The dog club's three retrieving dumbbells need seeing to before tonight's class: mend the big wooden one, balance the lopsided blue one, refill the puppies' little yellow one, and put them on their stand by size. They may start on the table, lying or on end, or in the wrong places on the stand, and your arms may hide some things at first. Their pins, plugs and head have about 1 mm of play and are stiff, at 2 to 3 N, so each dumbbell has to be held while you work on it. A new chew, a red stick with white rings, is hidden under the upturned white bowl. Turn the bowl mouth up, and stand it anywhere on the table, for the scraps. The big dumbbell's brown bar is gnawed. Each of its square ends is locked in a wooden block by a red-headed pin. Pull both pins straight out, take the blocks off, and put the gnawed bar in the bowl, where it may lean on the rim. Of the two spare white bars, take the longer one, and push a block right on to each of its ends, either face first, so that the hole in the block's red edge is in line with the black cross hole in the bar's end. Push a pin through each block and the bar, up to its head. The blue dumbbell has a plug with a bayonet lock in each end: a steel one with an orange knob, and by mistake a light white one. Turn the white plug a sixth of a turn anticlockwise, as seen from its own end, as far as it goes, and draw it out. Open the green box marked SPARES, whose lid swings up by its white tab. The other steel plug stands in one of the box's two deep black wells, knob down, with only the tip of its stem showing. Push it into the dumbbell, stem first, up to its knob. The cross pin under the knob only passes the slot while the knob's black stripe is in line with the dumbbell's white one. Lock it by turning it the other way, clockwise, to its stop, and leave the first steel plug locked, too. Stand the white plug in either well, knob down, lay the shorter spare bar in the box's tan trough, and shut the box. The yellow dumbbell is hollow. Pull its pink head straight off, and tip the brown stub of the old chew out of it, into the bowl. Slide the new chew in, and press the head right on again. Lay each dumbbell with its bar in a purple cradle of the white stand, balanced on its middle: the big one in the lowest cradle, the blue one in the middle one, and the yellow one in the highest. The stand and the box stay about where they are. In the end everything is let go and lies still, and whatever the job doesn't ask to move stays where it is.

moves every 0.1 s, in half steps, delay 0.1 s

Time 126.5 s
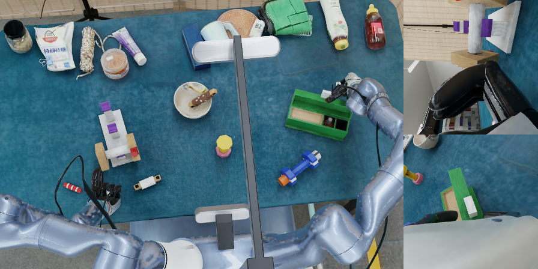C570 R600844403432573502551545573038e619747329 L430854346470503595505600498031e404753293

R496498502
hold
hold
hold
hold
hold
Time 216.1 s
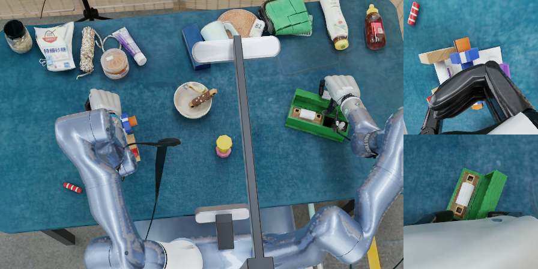C570 R593842396463593498491498600051e615741332 L433835379486599492491507599033e450729331

R491512469533504491500
R493510471533504491500
R493514473533504491500
R493518473533506491500
R495522475533506491500
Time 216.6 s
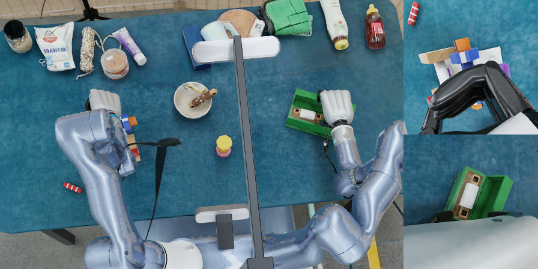C570 R591844390473592529492468594051e616762331 L433835379486599492491507599033e450729331

R494524479533506491500
R496518485521504494500
R495514487517504496500
R501510492521506494500
R497516488521506494500
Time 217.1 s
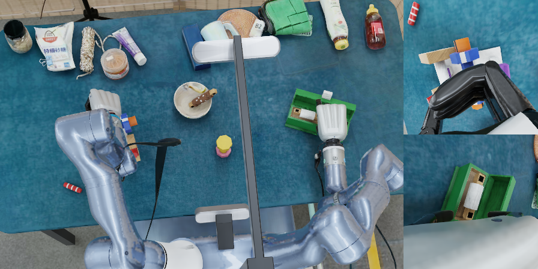C570 R591848387481585550493448585051e612783325 L433835379486599492491507599033e450729331

R497512492512502497500
R499510494514502498500
R503510494521506494500
R499514490519506494500
R497508494510502499500
